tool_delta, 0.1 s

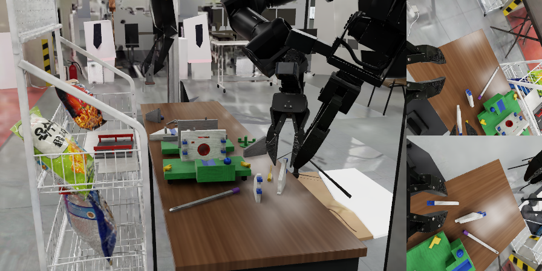R 189 357 974, -16 86 -48, -94 1 33, 34. L 181 275 768, -40 91 13, 32 1 95, 29. Camera 438, 0 29 96, 100 0 0

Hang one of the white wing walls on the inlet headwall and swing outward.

R499499508500500500499 L500500500500500500499
